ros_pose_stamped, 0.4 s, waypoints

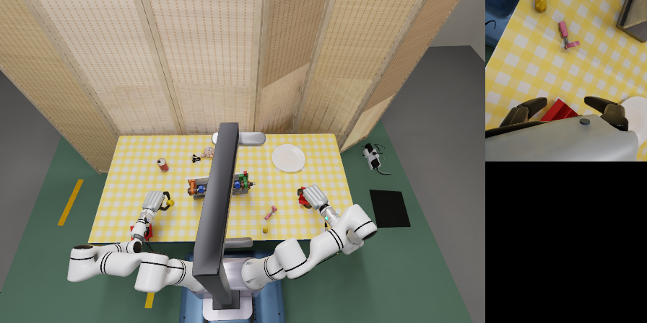R 339 -368 193, 19 32 -93, 86 41 32, 48, tips -7 66 135, -6 134 142, -14 89 85, -32 88 81, -51 93 79. L 377 295 136, 16 -54 -82, 97 -5 23, 25, tips 13 72 133, 16 120 140, 20 86 84, 37 87 77, 56 94 73. Camera -163 -44 1365, 53 -3 -85, -5 -100 1
right_pose: {position: {x: 0.3386, y: -0.3679, z: 0.1926}, orientation: {x: -0.510, y: -0.839, z: -0.191, w: 0.003}}
right_gripper: {position: 0.0483}
right_thumb: {thumb_x: -0.0070, thumb_y: 0.0659, thumb_z: 0.1346}
right_index: {index_x: -0.0057, index_y: 0.1339, index_z: 0.1417}
right_middle: {middle_x: -0.0138, middle_y: 0.0887, middle_z: 0.0853}
right_ring: {ring_x: -0.0319, ring_y: 0.0881, ring_z: 0.0811}
right_little: {little_x: -0.0510, little_y: 0.0932, little_z: 0.0785}
left_pose: {position: {x: 0.3774, y: 0.2951, z: 0.1356}, orientation: {x: 0.714, y: 0.634, z: -0.125, w: 0.270}}
left_gripper: {position: 0.0247}
left_thumb: {thumb_x: 0.0130, thumb_y: 0.0722, thumb_z: 0.1333}
left_index: {index_x: 0.0156, index_y: 0.1205, index_z: 0.1398}
left_middle: {middle_x: 0.0203, middle_y: 0.0865, middle_z: 0.0841}
left_ring: {ring_x: 0.0374, ring_y: 0.0875, ring_z: 0.0772}
left_little: {little_x: 0.0555, little_y: 0.0938, little_z: 0.0725}

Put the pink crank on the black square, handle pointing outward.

right_pose: {position: {x: 0.3386, y: -0.3679, z: 0.1926}, orientation: {x: -0.509, y: -0.839, z: -0.191, w: 0.003}}
right_gripper: {position: 0.0522}
right_thumb: {thumb_x: -0.0070, thumb_y: 0.0668, thumb_z: 0.1344}
right_index: {index_x: -0.0057, index_y: 0.1331, index_z: 0.1416}
right_middle: {middle_x: -0.0139, middle_y: 0.0887, middle_z: 0.0854}
left_pose: {position: {x: 0.3821, y: 0.2712, z: 0.1569}, orientation: {x: 0.645, y: 0.595, z: -0.272, w: 0.394}}
left_gripper: {position: 0.0000}
left_index: {index_x: 0.0156, index_y: 0.1202, index_z: 0.1397}
left_middle: {middle_x: 0.0202, middle_y: 0.0865, middle_z: 0.0839}
